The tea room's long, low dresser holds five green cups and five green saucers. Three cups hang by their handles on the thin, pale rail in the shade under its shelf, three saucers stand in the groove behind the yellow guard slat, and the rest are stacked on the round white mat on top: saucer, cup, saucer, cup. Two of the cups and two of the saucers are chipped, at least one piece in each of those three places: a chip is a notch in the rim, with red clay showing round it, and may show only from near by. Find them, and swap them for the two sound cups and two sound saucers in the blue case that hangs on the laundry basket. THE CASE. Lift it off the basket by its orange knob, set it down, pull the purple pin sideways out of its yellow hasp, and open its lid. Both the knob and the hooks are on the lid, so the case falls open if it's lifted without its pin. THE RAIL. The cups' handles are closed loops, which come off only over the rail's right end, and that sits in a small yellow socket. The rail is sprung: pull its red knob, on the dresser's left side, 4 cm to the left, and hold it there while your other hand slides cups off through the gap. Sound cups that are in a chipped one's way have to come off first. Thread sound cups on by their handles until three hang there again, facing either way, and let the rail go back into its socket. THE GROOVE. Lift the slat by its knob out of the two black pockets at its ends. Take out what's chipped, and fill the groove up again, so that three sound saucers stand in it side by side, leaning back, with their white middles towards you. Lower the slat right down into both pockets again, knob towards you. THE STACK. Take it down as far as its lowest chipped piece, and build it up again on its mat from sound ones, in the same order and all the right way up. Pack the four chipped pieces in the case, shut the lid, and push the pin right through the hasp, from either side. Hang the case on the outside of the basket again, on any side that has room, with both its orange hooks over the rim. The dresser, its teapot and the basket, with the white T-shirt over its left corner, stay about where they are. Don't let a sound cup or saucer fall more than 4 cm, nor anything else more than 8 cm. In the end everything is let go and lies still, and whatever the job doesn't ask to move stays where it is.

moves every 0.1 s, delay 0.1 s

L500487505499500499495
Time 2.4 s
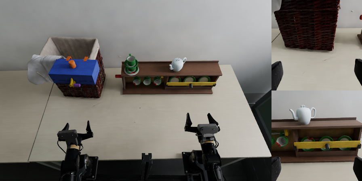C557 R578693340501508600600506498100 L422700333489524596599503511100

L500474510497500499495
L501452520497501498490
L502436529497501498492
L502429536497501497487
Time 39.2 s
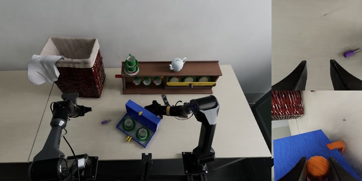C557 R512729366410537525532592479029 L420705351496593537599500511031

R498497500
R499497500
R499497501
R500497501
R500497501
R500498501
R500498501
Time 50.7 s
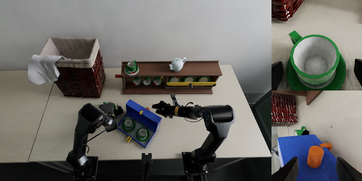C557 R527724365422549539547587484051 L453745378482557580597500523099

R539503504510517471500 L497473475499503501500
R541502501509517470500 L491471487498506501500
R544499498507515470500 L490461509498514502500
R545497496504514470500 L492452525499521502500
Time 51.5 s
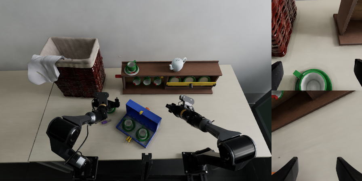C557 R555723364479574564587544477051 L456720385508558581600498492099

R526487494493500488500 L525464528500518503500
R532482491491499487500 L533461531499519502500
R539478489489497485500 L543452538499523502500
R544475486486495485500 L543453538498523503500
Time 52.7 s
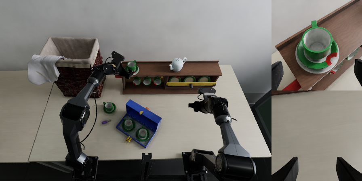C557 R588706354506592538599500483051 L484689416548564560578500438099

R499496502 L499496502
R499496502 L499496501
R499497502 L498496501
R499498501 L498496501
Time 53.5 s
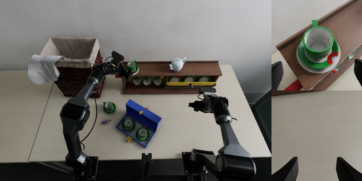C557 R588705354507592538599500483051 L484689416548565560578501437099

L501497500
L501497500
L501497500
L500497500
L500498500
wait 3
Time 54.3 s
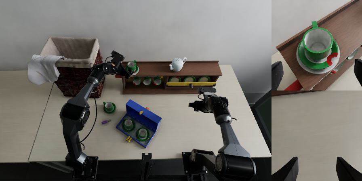C557 R588705354506592538599500483051 L484689416548564560578500437099

hold
L507508507
L514516513
L518522517
L519527517499501501500
L518525515
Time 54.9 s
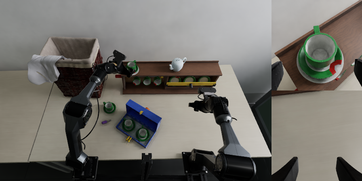C557 R588705354506592538599500483051 L486692420548563561578501438099

L516523515
L514520513
L512518512
L508514507
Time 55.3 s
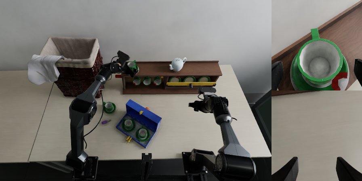C557 R588705354506592538599500483051 L491697425548563561578500437099

L505510503
L504507500
L503506500
L503506499500500501492
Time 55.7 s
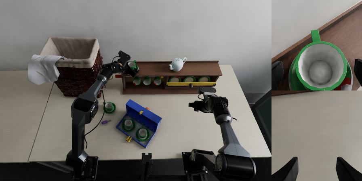C557 R588705354506592538599500483051 L492699427548563561578500437099

L503507499500500501492
L503507499500501501485
L501507499499501501485
L500506499499500501485
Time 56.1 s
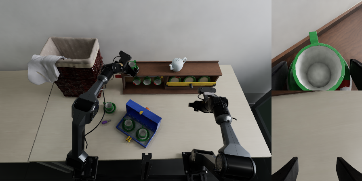C557 R588705354506592538599500483051 L493699427548563561578501437084

L500505499499500500485
L499506499499500501485
L498505499499500501485
L498505499499500500485
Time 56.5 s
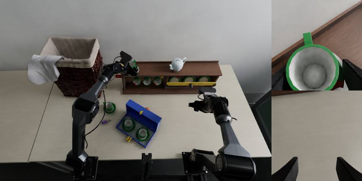C557 R588705354506592538599500483051 L494699426549562561578501437062

L497504500499500501485
L497502501499500500485
L498501501499500500485
L498501500499500500492
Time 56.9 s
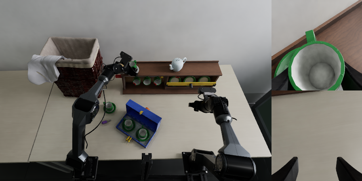C557 R588705354506592538599500483051 L494700426549563561578501437052

L498501500499500500492
L498501500499500500492
L498501500
hold
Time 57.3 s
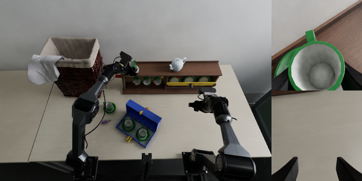C557 R588705354506592538599500483051 L493700426549563561578501437052

hold
hold
hold
L500496500
L500491500
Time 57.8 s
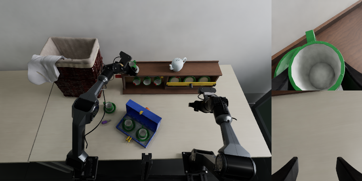C557 R588705354506592538599500483051 L493700426549563560578500437052

L500487500
L499482500
L500479501
L501477501503499499490
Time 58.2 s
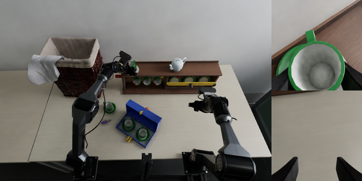C557 R588705354506592538599500483051 L492699426548566558577500436052

L502478501504499499490
L503479502504499498490
L503480502504499498490
L504480502504499498490
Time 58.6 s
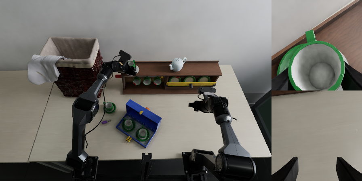C557 R588705354506592538599500483051 L492699426548567557577500436052

L504481501504499498490
L504482501504499498490
L504484501504499498490
L504485501504499498490
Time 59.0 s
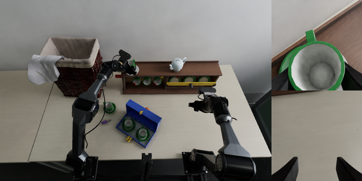C557 R588705354506592538599500483051 L492698426547566558578500437052

L503487501504500498490
L502492500
L502497500
L502501499
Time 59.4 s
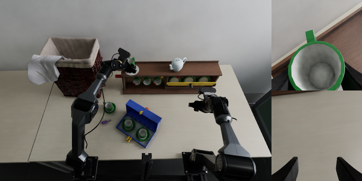C557 R588705354506592538599500483051 L491694427547563561578501438052

L502503499
L502503499
L501503499
L500503499
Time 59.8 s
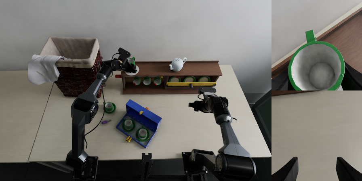C557 R588705354506592538599500483051 L492693427548563561578501437052

L500503499
hold
hold
hold
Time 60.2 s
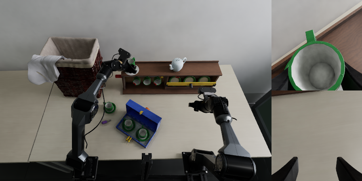C557 R588705354506592538599500483051 L492694427548563561578501437052

hold
L510495489500504501490
L521491479500508502490
L537487461500515504490
L548486447499521505490
L554497440498525505490
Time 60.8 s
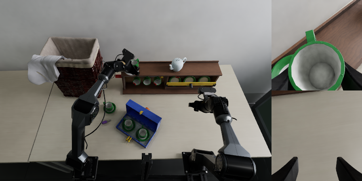C557 R588705354506592538599500483051 L500691420553564556571503430052

L556508438497527505490
L555524442496527505490
L553535446496527505490
L552546453496526504490
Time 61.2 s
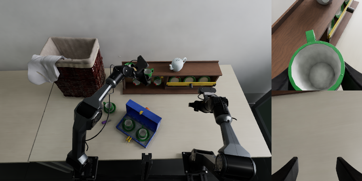C557 R588705354506592538599500483051 L519692401564567538547505412052

L551556457495526503490
L549563462495525502490
L547564465496526501490
L546562470498526499490
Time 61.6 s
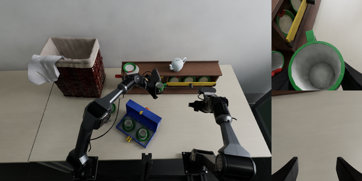C557 R588705354506592538599500483051 L537710388570569516520502402052

L544562473498526497490
L538558477499524495490
L532555480499522494490
L521544485499517495490
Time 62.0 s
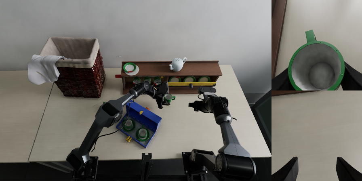C557 R588705354506592538599500483051 L551731380574567497494502400052

L513535488499513496490
L506525492499508498490
L503519494499505499490
L501514495499503499490
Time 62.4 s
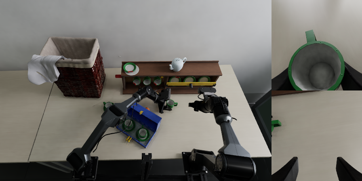C557 R588705354506592538599500483051 L555743378576564488482503402052

L501512495
L501508496
L500507496
L499505496
